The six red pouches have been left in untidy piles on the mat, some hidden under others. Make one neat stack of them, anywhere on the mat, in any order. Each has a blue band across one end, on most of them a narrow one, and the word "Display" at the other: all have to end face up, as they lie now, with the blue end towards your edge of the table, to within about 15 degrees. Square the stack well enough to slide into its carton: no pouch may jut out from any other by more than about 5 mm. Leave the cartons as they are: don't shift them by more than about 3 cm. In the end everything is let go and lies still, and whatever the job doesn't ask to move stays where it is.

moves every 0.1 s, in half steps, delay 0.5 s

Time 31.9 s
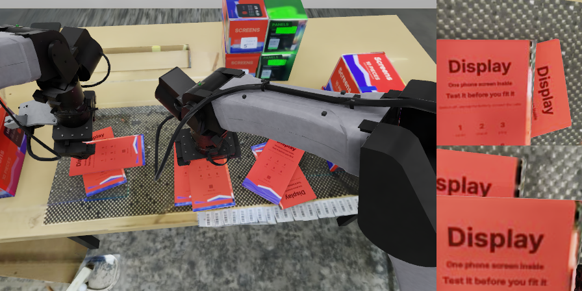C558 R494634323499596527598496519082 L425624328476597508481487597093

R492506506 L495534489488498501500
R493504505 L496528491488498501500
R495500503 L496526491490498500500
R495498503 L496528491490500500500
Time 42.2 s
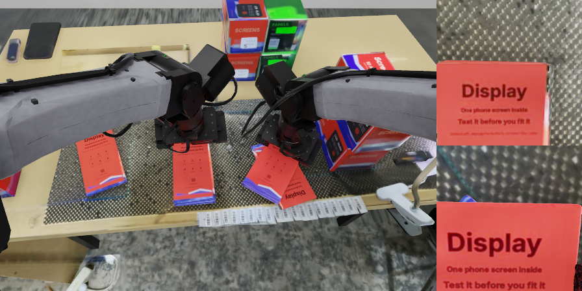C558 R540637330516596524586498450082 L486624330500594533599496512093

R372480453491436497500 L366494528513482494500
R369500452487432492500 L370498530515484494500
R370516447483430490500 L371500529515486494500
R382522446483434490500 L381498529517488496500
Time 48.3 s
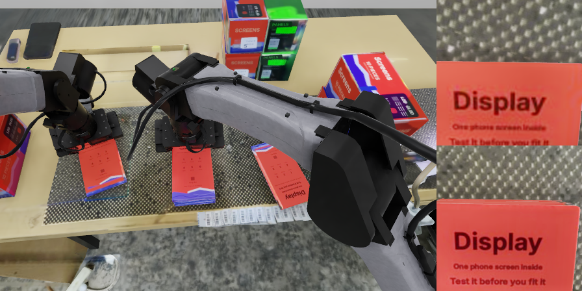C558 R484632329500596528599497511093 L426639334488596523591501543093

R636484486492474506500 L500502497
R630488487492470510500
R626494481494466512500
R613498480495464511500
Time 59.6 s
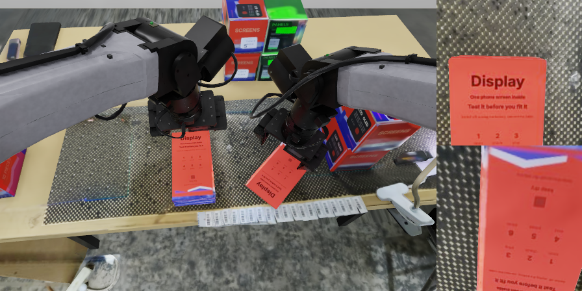C558 R534628322497599511584508446093 L485611329500594533599496511093

R482486481510350490500 L382490443490510500500
R480486482513350494500 L396494448492512499500
R482488481515350497500 L408496455493512497500
R482490481514350500500 L439500465495514496500
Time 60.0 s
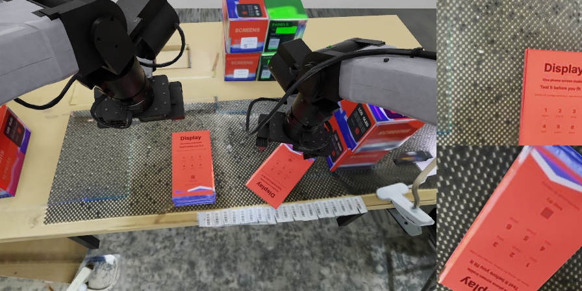C558 R535626321497599510600503497093 L465601324496595532599499516093

R479494480517348503500 L464500474497514495500
R476498483517348507500 L490500482498512494500
R474500484517348510500 L501498487500510493500
R473498485516348516500 L505496489501508492500
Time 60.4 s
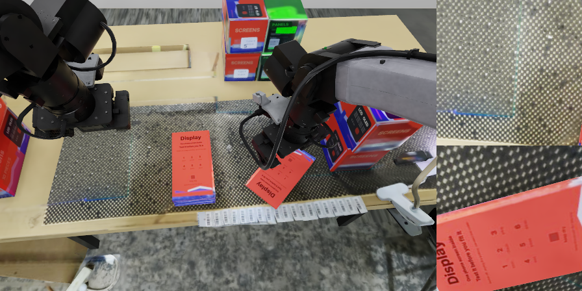C558 R534626320495599510579497562093 L444600317492596527598503517093

R474498487515348519500 L505496489501506492500
R477500484512358521500 L503494491501504492500
R481502487509370520500 L503494491501504492500
R484504487506402515500 L503494493503504493500
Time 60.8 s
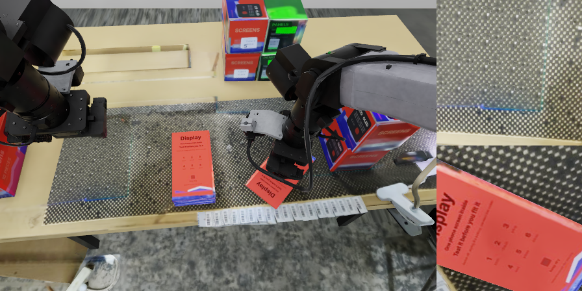C558 R533626317490599507519495598093 L437600314492596525599505514093

R485504486501428512500 L502496496
R490508485496456508500
R494510485492476506500
R496510483491488504500
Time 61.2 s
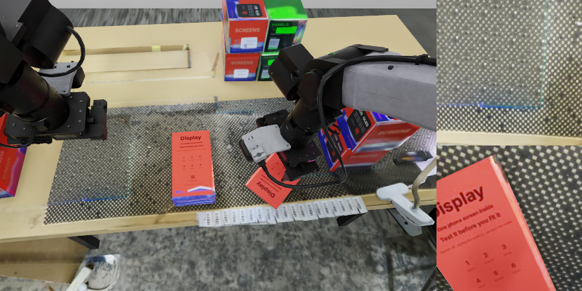C558 R530626317481598503458489590093 L437601313492597525599504513093

R497510485491494504500
R498510487491496504500
R498510487491498504500
R499508488491500501500
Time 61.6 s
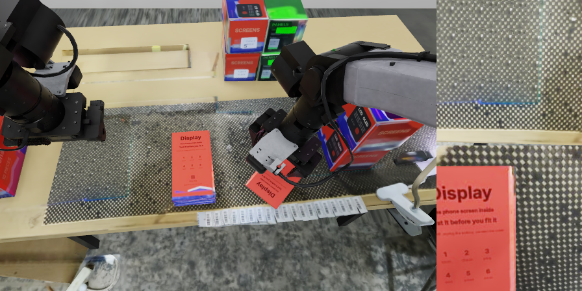C558 R528625317476597499426482565093 L437600312496597525599502511093

R500506490494500502500
R500504493
hold
hold
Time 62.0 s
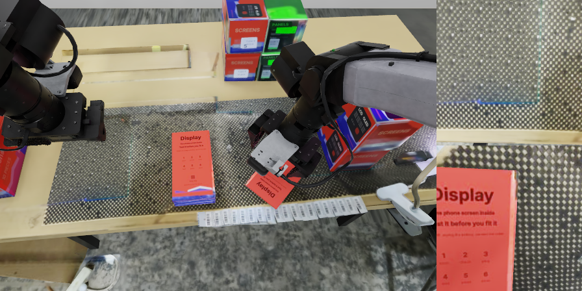C558 R527625316475597498424481562093 L437600312496597525599501511093

hold
hold
hold
hold
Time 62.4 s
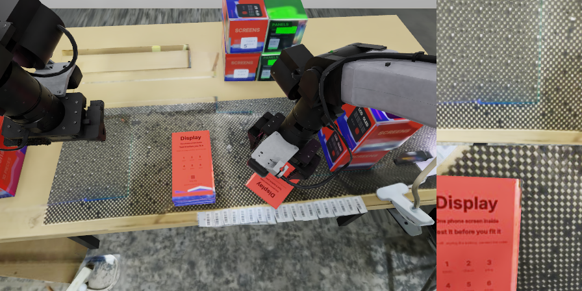C558 R527626315474596495424482562093 L437600312496597525599501511093

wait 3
R502510496496500498500
R504516495495500496500
R506540488488502494500
R511564480480502489500
R512570479478502489500
R510562483482502491500
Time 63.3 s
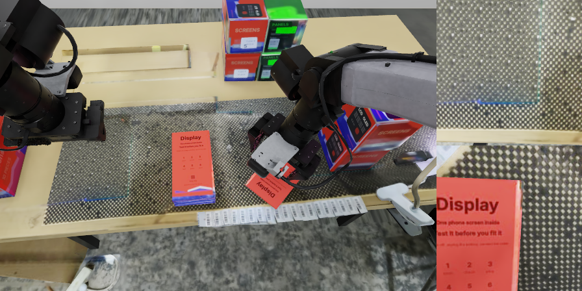C558 R527626315473596494424483562093 L437600312496597525599501511093

R506544488487502492500
R504532492491502494500
R502524496492500496500
R500520497
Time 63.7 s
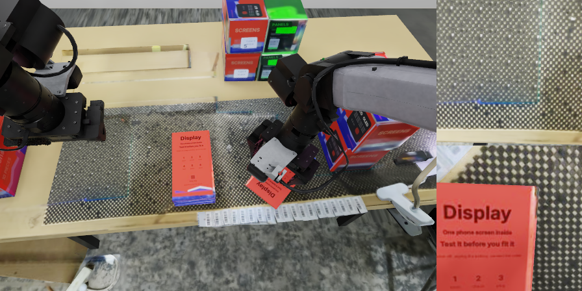C558 R528630313476596490423487563093 L437600312496597525599501511093

R500512500
R498506501
R498504501
R498504501
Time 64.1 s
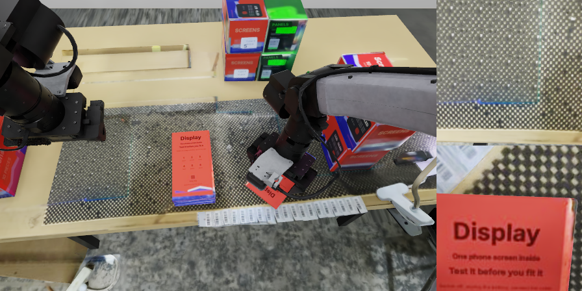C558 R530639310480596481423497564093 L437600312496597525599501511093

R498504501
R498504501
R498504501
R500504503
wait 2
R498498504
R498498504
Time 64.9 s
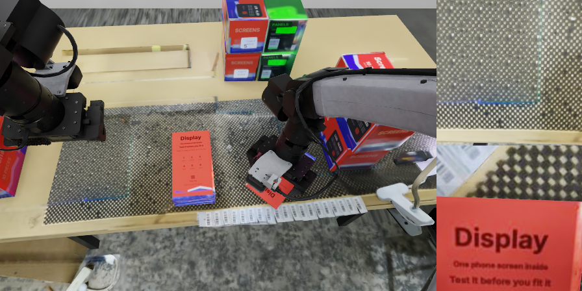C558 R530641310481596479423499564093 L437600312496597525599501511093

R498498504
R498498504503500500483
R498498504503500500483
R498498504502500499490
R498498504502500499495
R498498504502500499495
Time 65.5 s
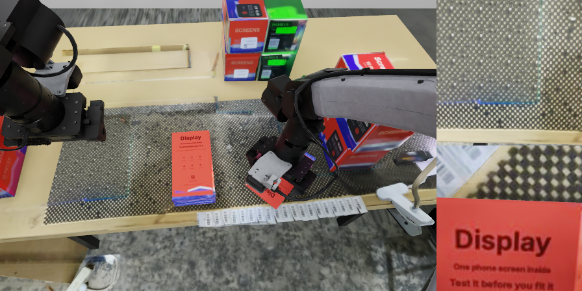C558 R530641310481596479423499564093 L437600312496597525599501511093

R498498504502502499495
R497488507504502502505
R497480509507502503500
R493456515515500507500
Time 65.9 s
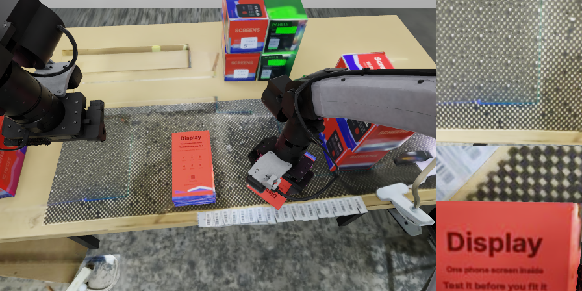C558 R530641310481596479423499564082 L437600312496597526599501511093

R490432521522500511500
R487404526530500515500
R485384527537500518500
R484396523529508514500
R486418515517516507500
R475442513507544503500
R467450506500570500500
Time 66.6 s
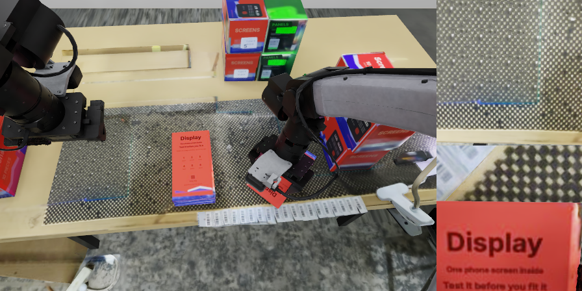C558 R530640310481596480423498564082 L437600312496597526599501511093

R455456505496596498500
R446456511497612500500
R443458520498624501500
R445464526500632503500
